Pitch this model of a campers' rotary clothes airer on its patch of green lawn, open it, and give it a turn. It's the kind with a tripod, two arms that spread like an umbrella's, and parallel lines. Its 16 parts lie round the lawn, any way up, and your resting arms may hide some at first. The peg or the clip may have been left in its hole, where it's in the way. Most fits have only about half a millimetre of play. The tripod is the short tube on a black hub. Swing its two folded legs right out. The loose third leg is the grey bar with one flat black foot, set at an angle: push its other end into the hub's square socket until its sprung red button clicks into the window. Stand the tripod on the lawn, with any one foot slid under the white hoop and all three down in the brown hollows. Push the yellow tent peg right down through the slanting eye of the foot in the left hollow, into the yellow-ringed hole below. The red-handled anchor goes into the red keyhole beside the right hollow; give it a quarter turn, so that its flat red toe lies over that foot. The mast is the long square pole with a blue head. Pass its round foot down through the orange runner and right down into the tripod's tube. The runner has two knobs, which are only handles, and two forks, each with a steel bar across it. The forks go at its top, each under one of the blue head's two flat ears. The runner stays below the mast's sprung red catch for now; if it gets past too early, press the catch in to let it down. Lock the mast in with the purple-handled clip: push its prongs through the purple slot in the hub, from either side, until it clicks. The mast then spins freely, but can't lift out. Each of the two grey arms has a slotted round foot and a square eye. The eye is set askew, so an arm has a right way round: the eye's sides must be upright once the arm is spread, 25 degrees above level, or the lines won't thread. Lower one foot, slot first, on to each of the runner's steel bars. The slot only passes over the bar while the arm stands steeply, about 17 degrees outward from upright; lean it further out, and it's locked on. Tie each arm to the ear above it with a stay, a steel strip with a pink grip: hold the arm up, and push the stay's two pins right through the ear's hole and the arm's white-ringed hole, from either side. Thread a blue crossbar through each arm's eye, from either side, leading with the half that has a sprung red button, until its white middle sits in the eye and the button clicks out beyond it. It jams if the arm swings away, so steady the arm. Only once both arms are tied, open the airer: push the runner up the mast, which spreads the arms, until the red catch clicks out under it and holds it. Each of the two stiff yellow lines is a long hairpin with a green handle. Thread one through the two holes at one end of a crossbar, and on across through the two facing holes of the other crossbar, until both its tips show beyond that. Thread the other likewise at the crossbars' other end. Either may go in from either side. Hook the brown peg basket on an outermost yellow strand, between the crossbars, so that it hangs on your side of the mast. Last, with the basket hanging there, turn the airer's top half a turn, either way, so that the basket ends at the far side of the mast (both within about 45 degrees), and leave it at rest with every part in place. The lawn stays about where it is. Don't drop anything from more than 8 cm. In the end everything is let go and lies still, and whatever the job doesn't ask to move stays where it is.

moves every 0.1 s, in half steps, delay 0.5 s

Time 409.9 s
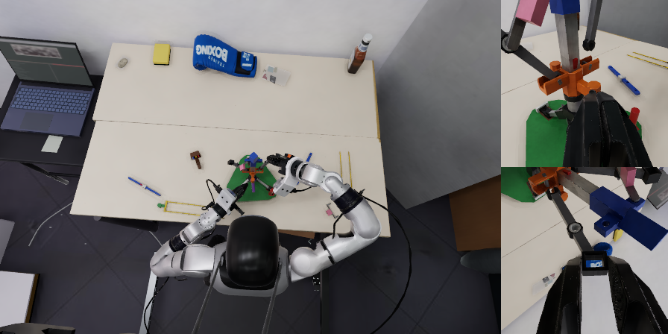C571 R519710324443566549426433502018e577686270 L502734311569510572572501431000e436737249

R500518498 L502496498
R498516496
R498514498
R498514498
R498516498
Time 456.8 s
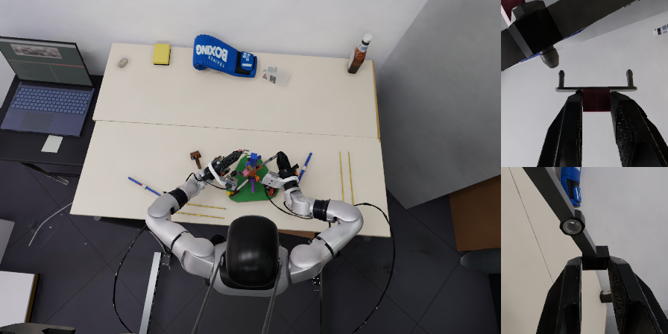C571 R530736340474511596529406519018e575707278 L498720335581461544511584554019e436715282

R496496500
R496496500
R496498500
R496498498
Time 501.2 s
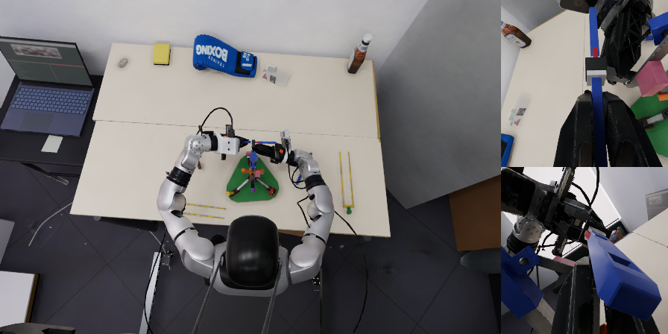C571 R506721340404477518502555584007e558718288 L502719343585545526498552414007e445710291

L504490500
L504490500
L506490500
R500500498500500500515 L504494500502500498514
R500500498500500500515 L500500500502500498514
R510504497498500500510 L490496499502500498511
R528508504 L474492502
R534510504 L472486500
R536512504498506498500 L476484499
R536514504498506498500 L478486499
R532514502498506498500 L476486499
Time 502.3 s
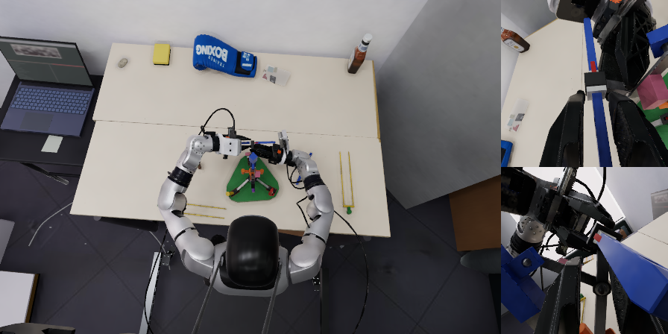C571 R504720339404477515500554584020e558718288 L504719342586545524497552415019e445710291

R530512502 L476486499
R530512504498506496500 L480486499
R522510505 L486490501
R518510505498504496500 L488492503
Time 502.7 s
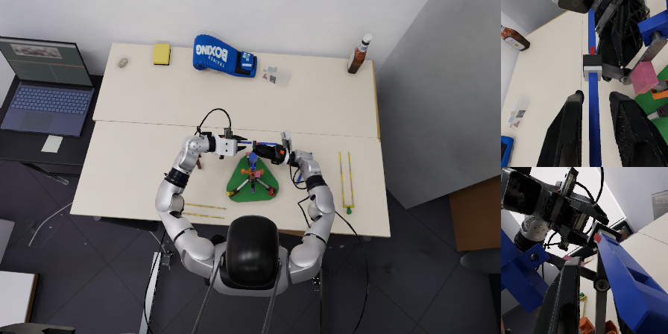C571 R507721338404476515500554584020e559718287 L500718341586545524497552415020e443710289

R516510505 L490492505
R516512505498504496500 L490492505
R514510505498504496500e504510496 L490494505
R514510505498504496500 L490494505
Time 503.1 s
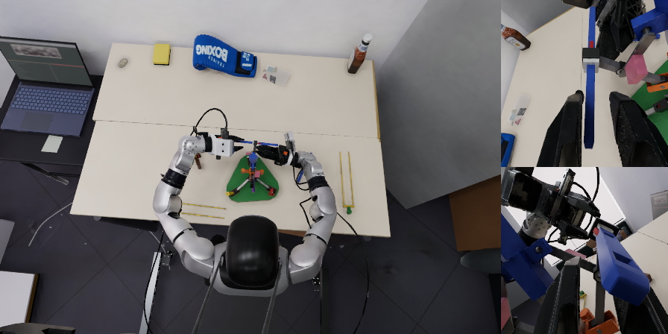C571 R509721338404476515500554584020e560718287 L498717341586545524497552415020e442709289

R514510507498506496500 L490492505
R516508507498506496500 L490492505
R514512505498506496500 L490494507
R514510503 L490494507
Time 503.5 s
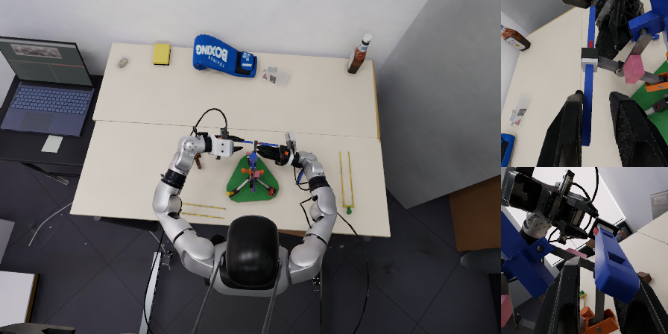C571 R509721338404476515499554584020e560718287 L498717340586545524496552415020e442709289

R514510505 L488494507
R514510505 L488494507
R514510505 L490494507
R514510505 L490494507
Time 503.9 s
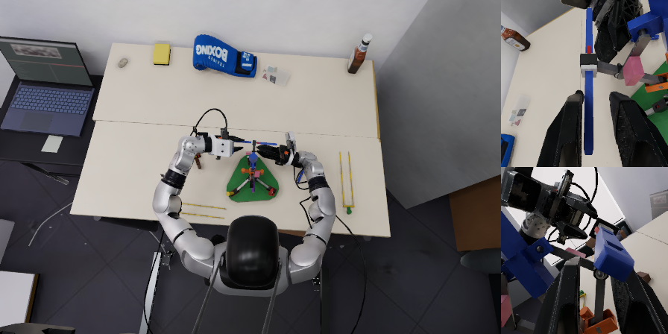C571 R509721338404476515500554584020e560719287 L498717340586545524496552415020e442709289

R514510505 L488494507
R516510505 L488494507
R538518500495516490500 L490494507
R560528492491526485500 L490494507
R559524486489534481500 L488494507
R541516483491534481500 L488494507
R535512486491538479505 L490494507
R535512488491540479505 L490494507
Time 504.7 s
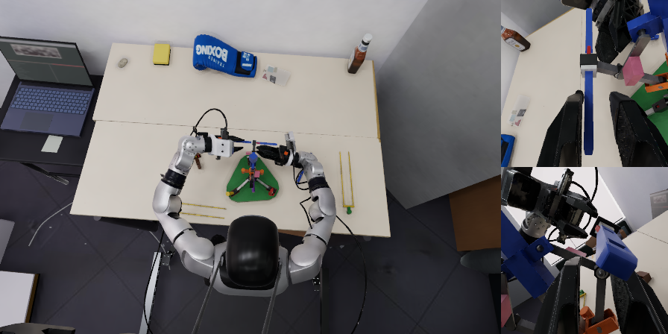C571 R511723338404478518503555583020e563719284 L499717340586545523496552415020e442709289

R533512490491540479500 L488494507
R533512490491540479500 L488494507
R536514492491542477500e525498448 L490494507
R536516492491542477500e519500451 L490494507
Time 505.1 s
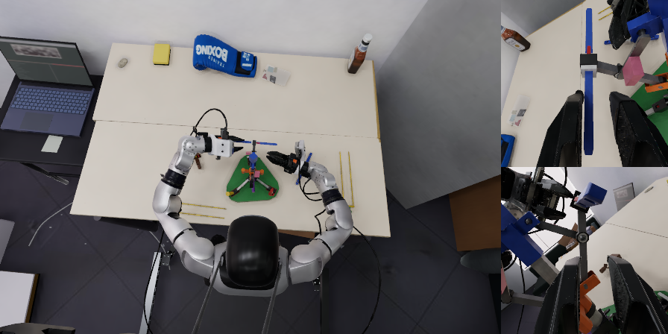C571 R520728335408494539528559576022e574719274 L499717340586545523496552415020e442709289

R538516492490540475500 L488494507
R540518492492540472500 L490494507
R540522492490542475500 L490494507
R540526492490542475500 L488494507
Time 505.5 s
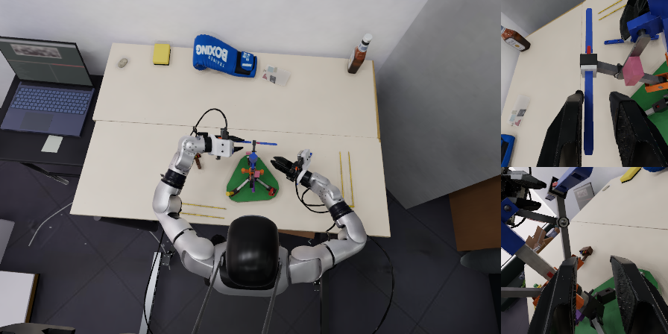C571 R524732332420510559552558562025e581718265 L498717340586545523496552415020e442709289

R542530491490542473500 L488494507
R545534489488542473500 L490494507
R545538489488544471500e497518488 L490494507
R545544487488542471500e494526492 L488494507
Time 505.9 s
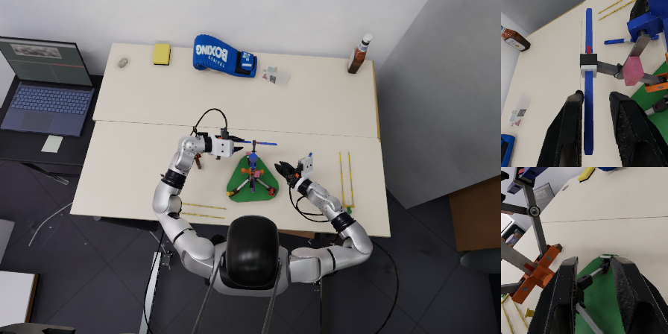C571 R529735330437525574573552544025e583717258 L498717340586545523496552415020e442709289

R545544487490542469500 L488494507
R549542489490542467500 L490494507
R547548485488542469500 L490494507
R547546487490542469500 L488494507
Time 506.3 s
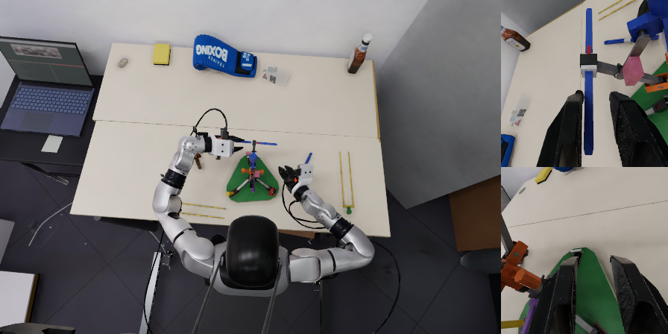C571 R534740328461538584587544521025e583718257 L498717340586545523496552415020e442709289

R547550487490542469500 L490494507
R549550489490542469500 L490494507
R554552493488540469500 L488494507
R552546495490534471500 L488494507
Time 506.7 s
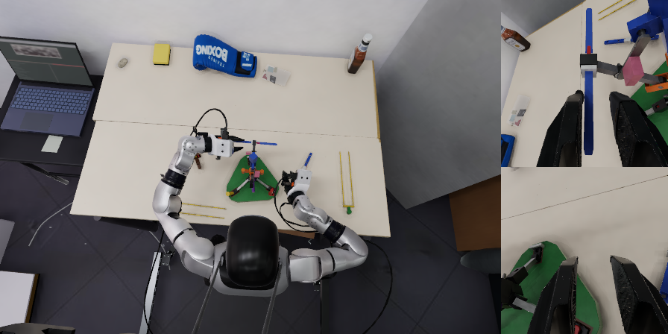C571 R539747326488548587595531497025e580724258 L498717340586545523496552415020e442709289

R546536495493526476500 L490494507
R540530500495520482500 L490494507
R534526504497514486500 L490494507
R530524504497512486500 L488494507
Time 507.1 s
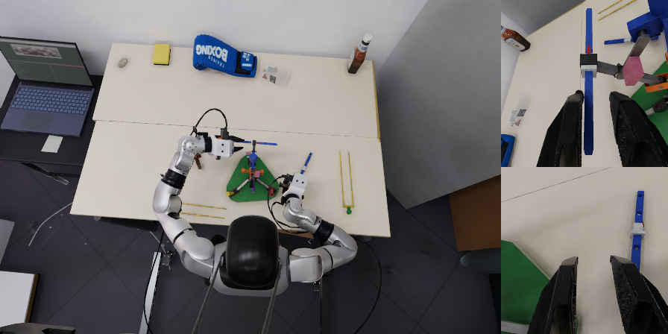C571 R543755325514553583595516473025e576731260 L498717340586545523496552415020e442709289

R528520504497510488500 L488494507
R526518502497510488500 L492494504
R526518502497510490500 L492496504
R524518503497508490500 L492496504
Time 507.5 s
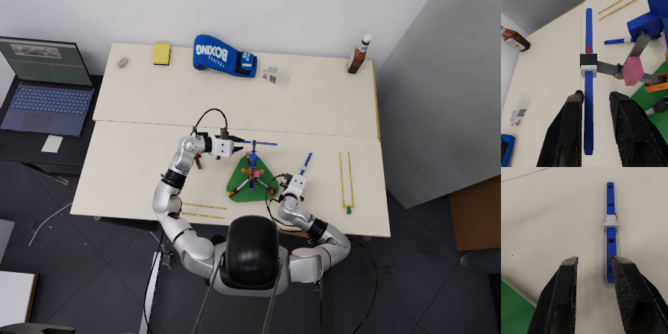C571 R547760325528555579592507462025e572734262 L498717340586545523496552415020e442709289

R524514501499508490500 L492496504
R520510499500506492500 L492496504
R518506497500504492500 L492496504
R516504497500502494500 L494496504
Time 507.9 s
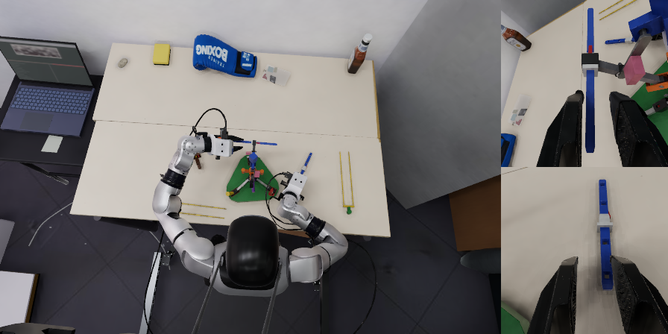C571 R549762326533555577591504458025e571735263 L498716341586544524497552415020e442709289

R516504497500502494500 L496498502
R516504497500502494500
R516504495500502494500
R516504495500502492500
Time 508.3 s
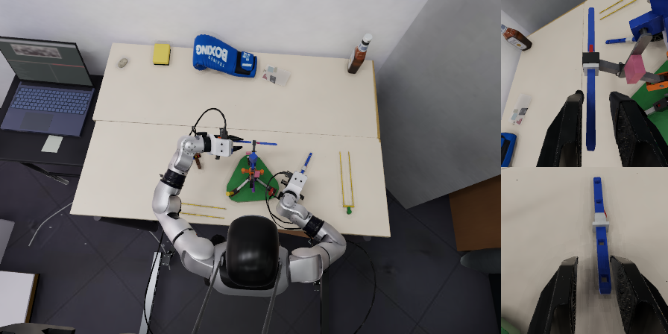C571 R550764327535555576590503456025e570735263 L498716341586544524497553415020e441709288

R516504495500502492500
R516504495500502494500
R516504497500502494500
R516504497500502494500
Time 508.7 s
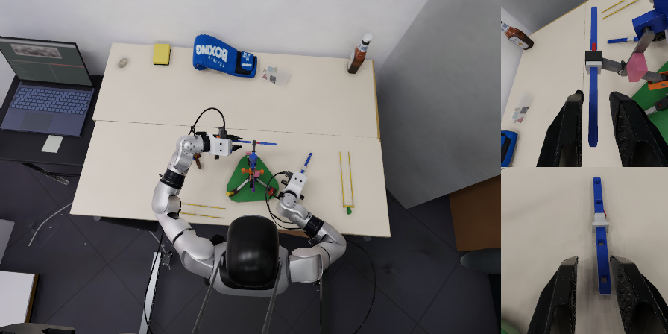C571 R550764327535555576590502456025e570735263 L497716341586544525498552415020e441709288

R516504495500502494500
R516504495500502494500
R518504497500504494500
R518504497500504494500
R518504495500502494500
R516504497500502494500
R516504495500502494500
R516504495500504494500
R514504495500502494500
R529522516500502494500
R540534534500502494500
R544534531500504492500
R538526524500504494500
R533522522502504494500
R529514514502504494475
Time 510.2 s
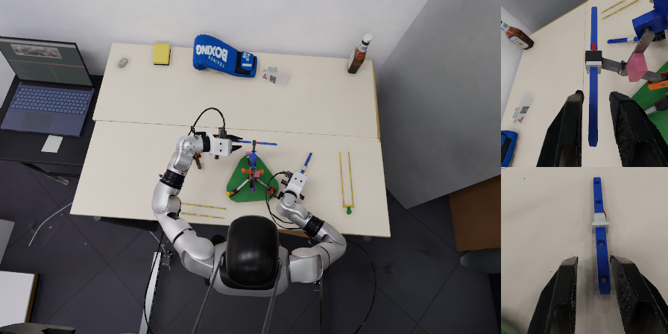C571 R550764328535555576590503457025e570735264 L497716341586544525498552415020e441709288

R524508505502504494475
R520504497500502494488
R518504495498502494491
R518504495498502494491
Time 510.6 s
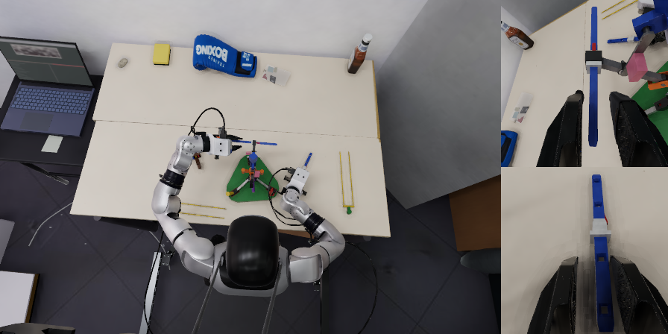C571 R554769333535555576590502457025e569736265 L497716341586544525498552415020e441709288

R520506495498502494491
R520488495498502494491
R520472495500502494491
R516460495500502494491
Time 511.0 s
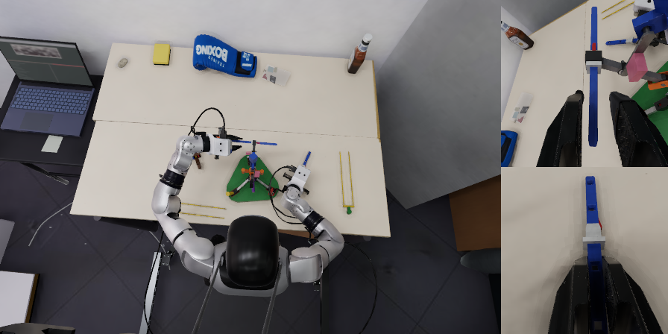C571 R555770334535554576590503456010e569736265 L497716341586544525498552415020e441709288

R514458495
R514474495
R514490495
R516500497
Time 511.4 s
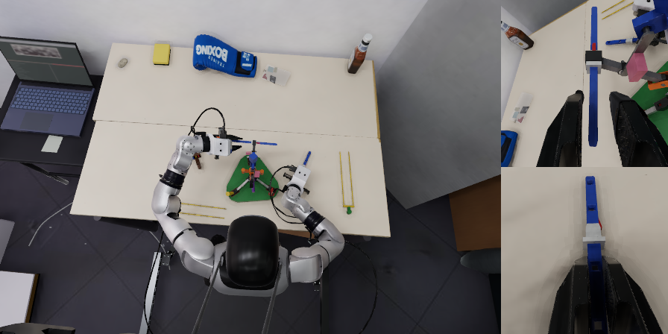C571 R555768334535554576590502457010e570735266 L497716341586544525498552415020e441709288

R516500497
R516500497
R516502497
R516502497
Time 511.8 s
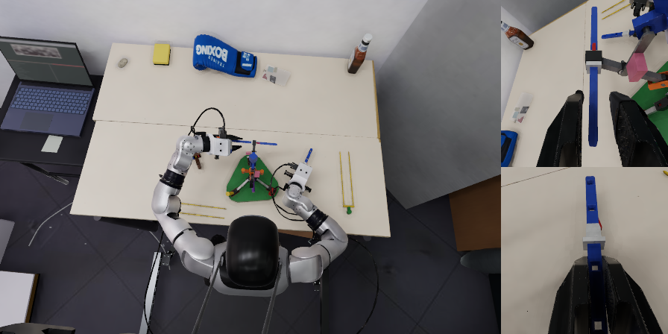C571 R555762334535554576590502457010e571733267 L497716341586544525498552415020e441709288

R516500497
R516502497
R516502497
R516500497
R516500497
R516502497
R518472501504502496491 L474496504506492506500
R518440505508500498491 L446490505511482513500
R516446503506498498491 L452490505511484513500
R512444505508498500491 L460492506513482515500
R514436507512498499491 L457496511515478519500
R516444507512498497491 L463498510513480517500
R516442507512498499491 L467498512513480517500
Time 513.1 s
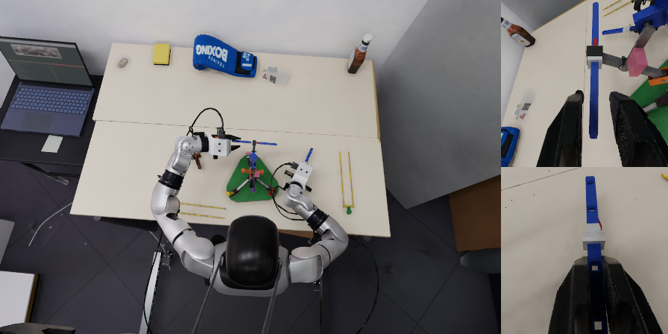C571 R556757335535552578591503458009e572731267 L492715342583546531501555416020e439708287

R517434511514496499491 L459500517515476519500
R517444511514498499491 L463500514513478517500
R517442511514496499491 L465500514513478517500
R517432511518496499491 L461500516515476521500
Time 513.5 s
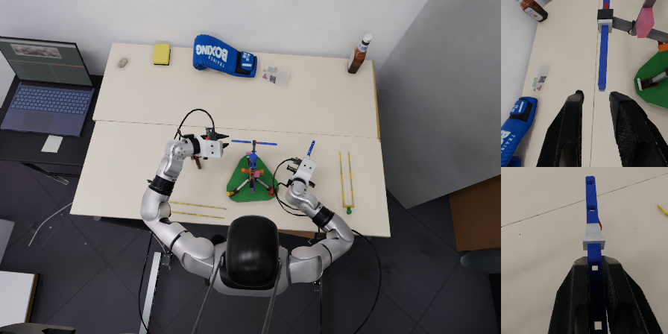C571 R556747337531548582592507461009e575727268 L485714343574551544504562421020e434705282

R519442509516496499491 L465504512513480517500
R515442509518494499491 L467502512515480519500
R517432511520494499491 L463498514521478523500
R516446507516496497491 L469498512517482519500
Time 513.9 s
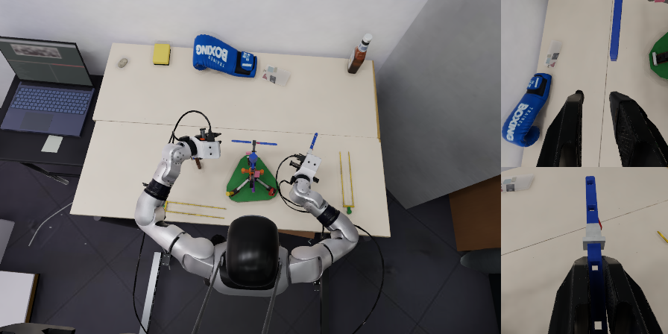C571 R556737339527542587593512465009e577723268 L479713345563553556508568427020e432703279

R514446507518494497491 L473496510519482519500
R514438507522492495491 L469492510525482522500
R518430507528490492491 L468486508532480528500
R516430505530488492491 L472484508536482530500
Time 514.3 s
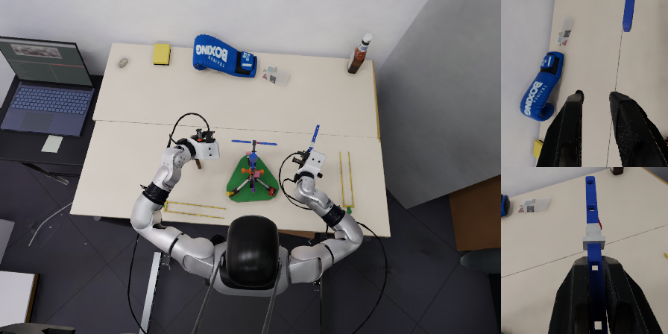C571 R556726341521532592595517472009e579719267 L473713347549553569508576436020e430702277

R516432503529488490491 L476480505538484530500
R516436501529490490491 L478478503538486530500
R514442499529490488491 L482474501538490530500
R514444497529488486491 L486474501540492530500
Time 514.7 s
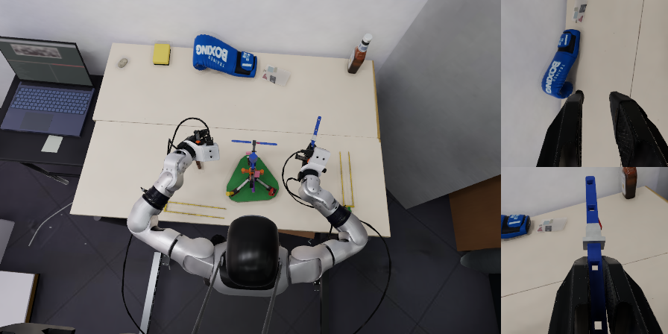C571 R555716342514521597597519482009e581716266 L469711348535548580504585447020e429700274

R512444493527488484491 L488474501540494530500
R509446491527488484491 L492472498540494530500
R507448490525488482491 L494470496540496532500
R505450488525488480491 L496470496542496531500
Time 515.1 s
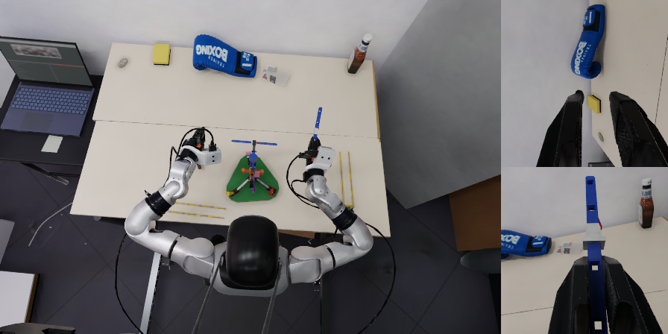C571 R555706342504504600598519495009e583713262 L466708348523534591492594467020e428700272

R505452486525488478491 L498472494542498531500
R503456484525488478491 L500470494542500529500
R503458482523488477491 L503472492540502530500
R501460480523488477491 L505470492540502532500
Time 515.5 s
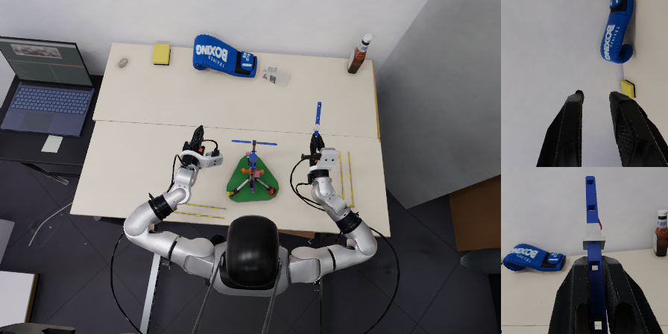C571 R554697341492490599599512509009e584711259 L465704348517515597477597489020e427700271

R501464480520490475491 L505472492542502531500
R499466480520490475491 L505474492542504531500
R505476488515496481491 L502484494527502520500
R510488495507500488491e501480490 L500492498513500511500
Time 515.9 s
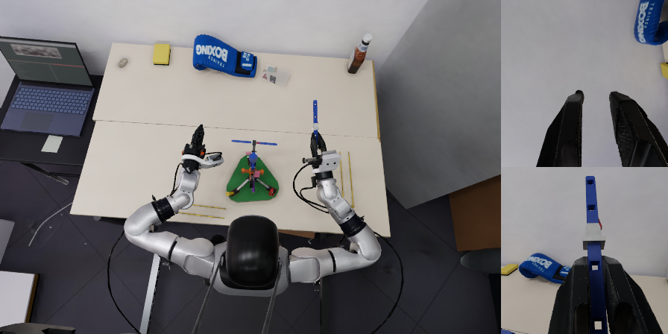C571 R551690338479478595598501522010e585709256 L466699347517495598461591511020e427701271

R514496501503504492491e502484494 L498498500504498504500
R516502505500506494491
R516506507498506496491
R516506507498506496491
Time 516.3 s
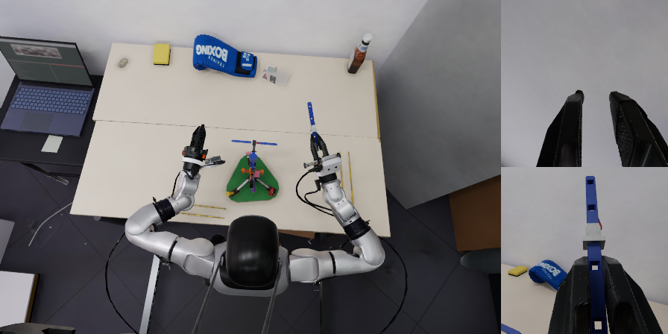C571 R548685334467470590594488531010e586706253 L467695346522477595448580531020e427702271

R516506505498506496491
R514504505498508496491
R514504505500508496491
R514504505500506496491
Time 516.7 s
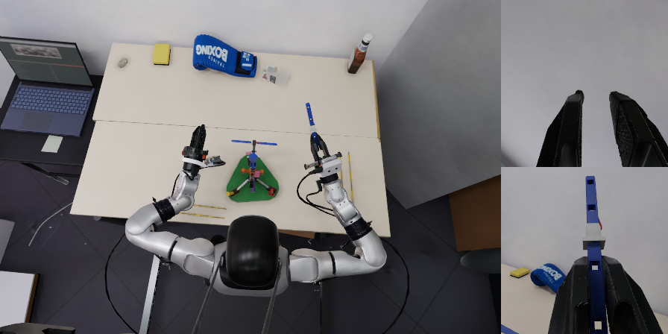C571 R548683333466469589594485531010e586705252 L467694346522476595448579532020e427703271

R512506505498506494491
R514504505498506494491
R514504505498506496491
R514504505500506496491
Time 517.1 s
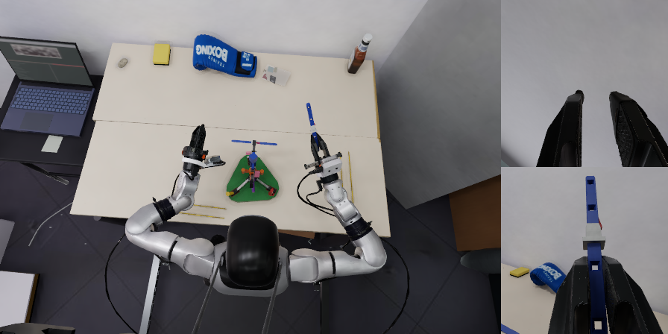C571 R549683334467469589594486530010e586705252 L467694346522475594447578533020e427703271

R508496496505500488491 L504494494513502511500
R501490486511494479491 L507486490527506520500
R495484478514490473491 L511482487536508526500
R495480478516488471491 L513482485538508528500
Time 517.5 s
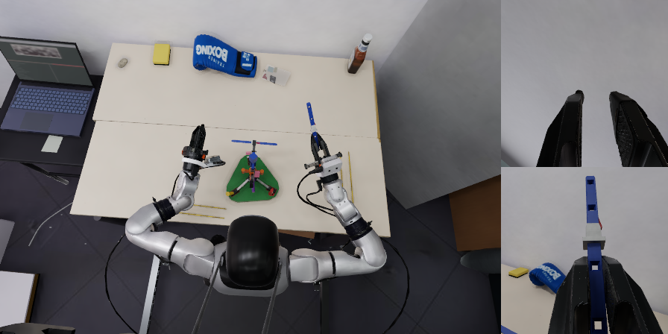C571 R549683334467469589594485530010e586705252 L467694346521475594447578533020e427703271

R493484476516488469491 L515486483538510528500
R493486476514490469491 L515490481538512528500
R491488477514488469491 L517494479538512528500
R489490477514488467491 L517498479538512528500
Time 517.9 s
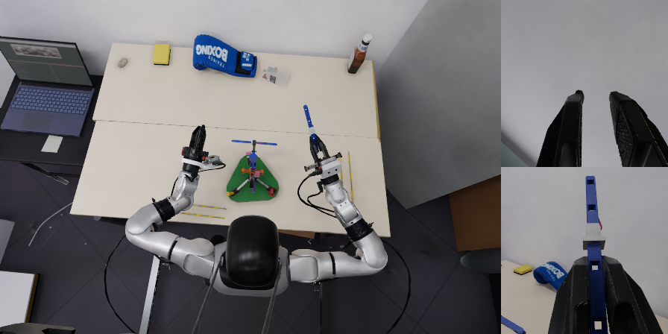C571 R547683331459469586591478535010e586703251 L468693345526466590441569543020e427704271

R491494477514490467491 L519504477536514526500
R489500477512490465491 L518508475536516526500
R489504477512490465491 L518512473534518526500
R491510479510490465491 L520516473534518528500
